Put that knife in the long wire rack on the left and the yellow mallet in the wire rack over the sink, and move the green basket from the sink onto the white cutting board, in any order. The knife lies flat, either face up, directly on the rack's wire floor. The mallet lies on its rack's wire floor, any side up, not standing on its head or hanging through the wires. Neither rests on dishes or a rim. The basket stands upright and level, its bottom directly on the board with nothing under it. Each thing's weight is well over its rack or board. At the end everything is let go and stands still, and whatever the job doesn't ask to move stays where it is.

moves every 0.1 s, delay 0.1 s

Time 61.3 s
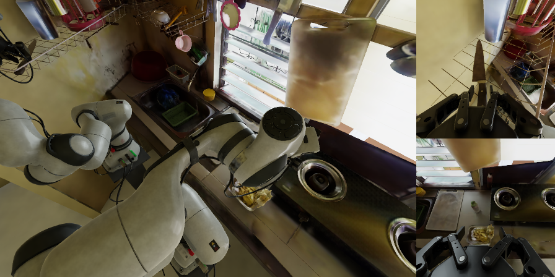C553 R564640332534588533569500428089e443595242 L311599426484580558596499527044e383623321

L501501501
L501502502
L501502503
L501502503
L500501502
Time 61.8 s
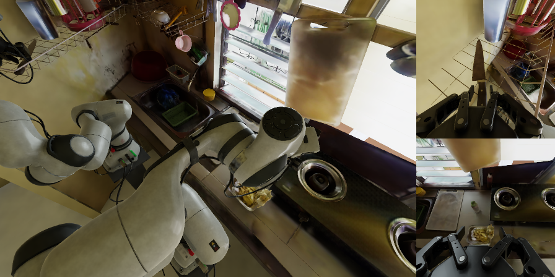C553 R564640332534588533569500428089e443595242 L311600426485580558596499527044e383624321

hold
hold
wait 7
L502490503505495506500
L504481504509491510500
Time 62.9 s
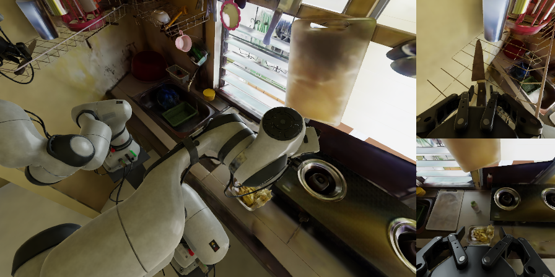C553 R564640332534588533569500428089e443595242 L311600426484580559596499527044e384625321

L513475507510489513500
L520474507509487514500e545516503
L527477509505489512500e545506506
L531481512502492509500
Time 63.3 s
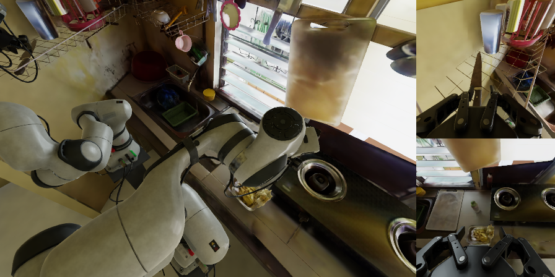C553 R564640332534588533569500428089e443595242 L317589430470569566594509534044e389628321

L532484516500494505500
L533486520498498502500
L535487523496500500500e515477511
L536487525495502498500e511472512
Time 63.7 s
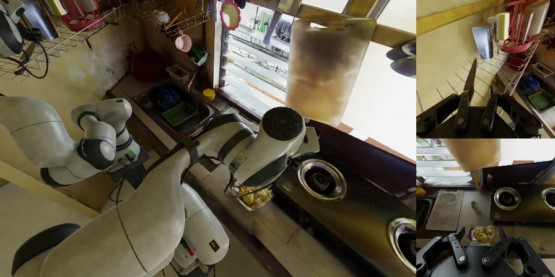C553 R564640332534588533569500428089e443595242 L327585434464566566592515535044e396629322

L525491520495501497500
L525491520493501497500
L528491521492502496500
L535490524490504495500
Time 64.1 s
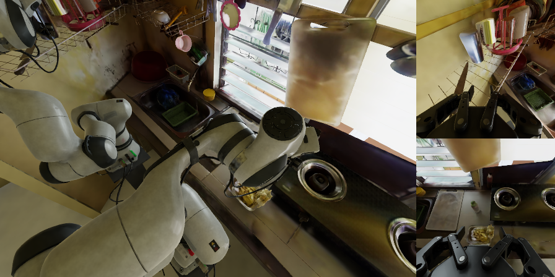C553 R564640332534588533569500428089e443595242 L337582440466567566594517531044e397626323

L528491520491503495500
L530494522491504495500
L533496524490505495500
L539498526489507495500
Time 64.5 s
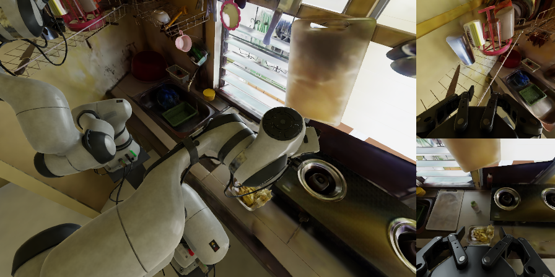C553 R564640332534588533569500428089e443595242 L347581445470571564595518525044e397620325

L531498521491505495500
L530502522490506496500
L532506524490507495500
L537510526489509495500
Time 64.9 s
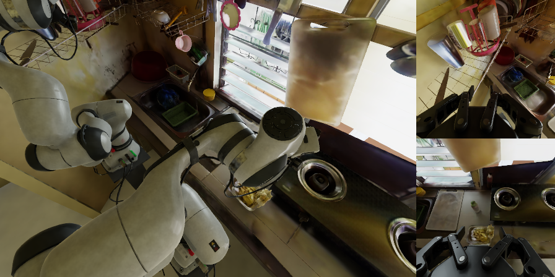C553 R564640332534588533569500428089e443595242 L358582451476575561597518515044e394615326

L529508522490507496500
L527512523490508497500
L528517524489509497500
L531522526488510497500
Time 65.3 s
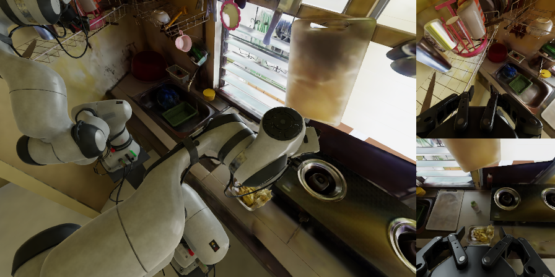C553 R564640332534588533569500428089e443595242 L366585457482579559598518506044e391611328

L525519522489508497500
L522525523489509498500
L521529524489510498500
L522535527489511499500
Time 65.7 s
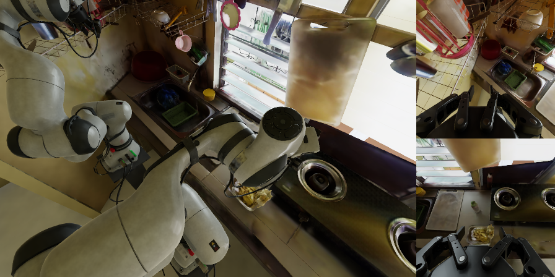C553 R564640332534588533569500428089e443595242 L374591462488583554598517496044e388607330

L518528524491509499500
L516530526492509499500e487478514
L516532527492510500500e487477515
L518537528491511500500
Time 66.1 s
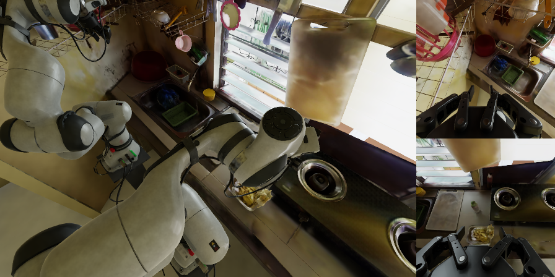C553 R564640332534588533569500428089e443595242 L379600467492587549598517486044e384603332

L514531524492509500500
L514533524492509500500
L513535525491509500500
L515540526491510500500
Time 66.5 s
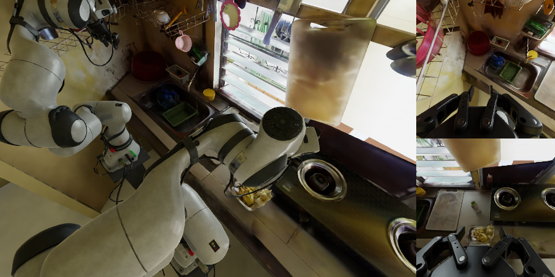C553 R564640332534588533569500428089e443595242 L384610473495590544596517476044e380599334

L512533522492507500500
L512535522492507501500
L513536522492508501500
L514541524491509501500
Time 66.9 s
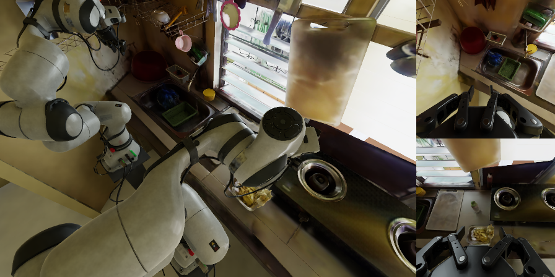C553 R564640332534588533569500428089e443595242 L387620478496592539593517468044e378595337

L512534520492507501500
L513536521492507501500
L514537521492507502500
L515542522492508502500
